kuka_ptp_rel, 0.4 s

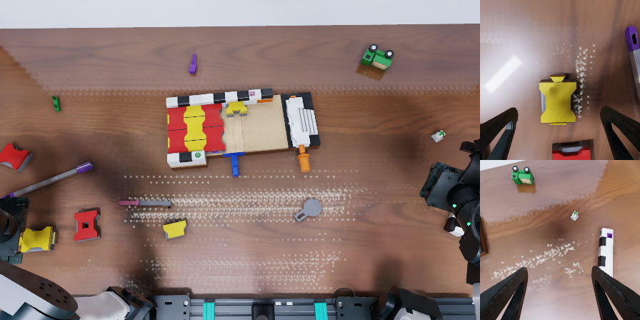R joints -18 48 45 -42 1 0, 247 -338 205, 67 -24 -70, -33 -94 1, 63. L joints 53 92 57 -44 -10 -39, 157 524 76, -1 27 -96, 100 8 1, 84. Camera 54 30 794, 35 2 -93, 0 -100 -2

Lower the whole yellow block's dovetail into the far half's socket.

R: GRIP(62.1)
L: PTP_REL {A1 0.11, A2 0.08, A3 0.01, A4 0.03, A5 0.02, A6 0.11}
L: GRIP(83.9)
